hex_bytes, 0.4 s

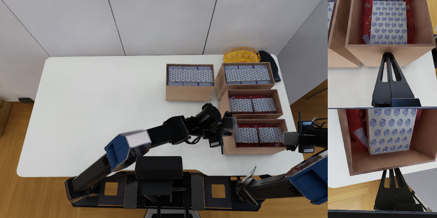R 447 733 197, -25 91 34, -1 -35 94, 0. L 228 732 201, 83 56 2, 2 0 -100, 0. Camera 861, -1 92 38, 100 2 0

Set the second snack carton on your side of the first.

7798227D17E07BA7E1FFF7947F77AF80D7EA7E5FFF
